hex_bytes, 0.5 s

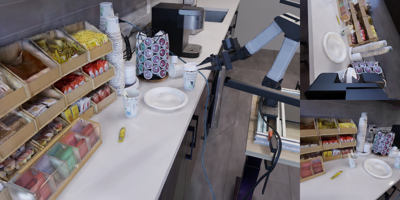R 253 542 1266, -94 29 -16, -33 -88 33, 17. Camera 681, 0 50 86, 100 0 0

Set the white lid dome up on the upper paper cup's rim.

7FE7FD7F6800800800D00
